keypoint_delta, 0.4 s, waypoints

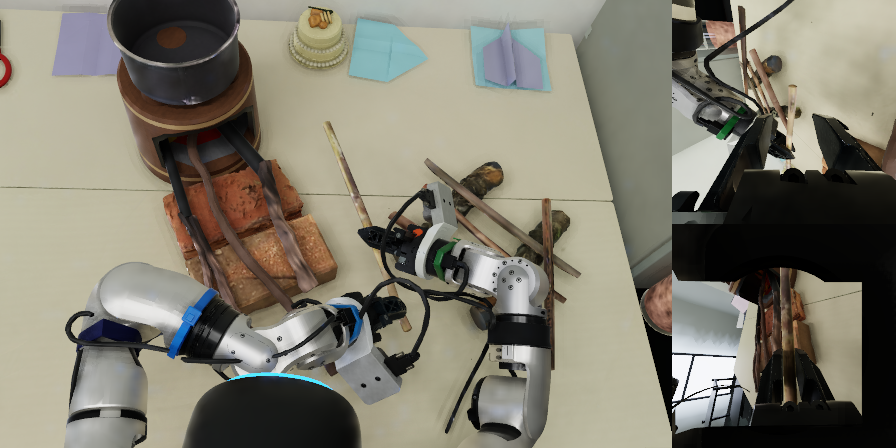R 98 729 354, -76 43 48, 58 78 23, 12. L 113 701 231, 60 71 36, -68 69 -22, 42. Camera 847, 7 89 45, 100 -7 0

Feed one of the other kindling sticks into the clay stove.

R500500500507509503493490497 L522527518526471510469530492
